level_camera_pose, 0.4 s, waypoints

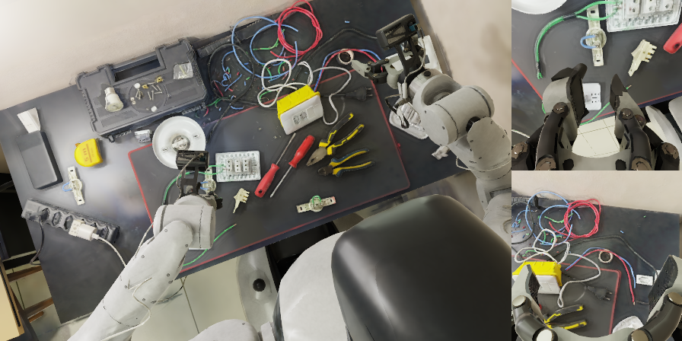R 256 854 314, -41 57 72, 87 0 49, 121. L -123 976 -2, 1 97 23, 100 0 -3, 23. Camera 1110, 0 100 6, 100 0 0
R564713329459557572587500549121 L469744249501597523600500497023

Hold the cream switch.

L486760243500600500600500496023
